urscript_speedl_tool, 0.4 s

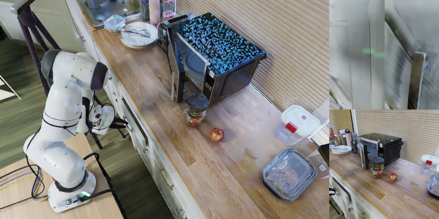R -241 1126 678, 84 53 13, 48 -83 28, 28. Camera 983, 0 82 57, 100 0 0

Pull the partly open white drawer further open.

speedl(in_tool([-0.001, 0.000, -0.001, 0.00, 0.00, 0.00]), a=5)
rq_move(229)
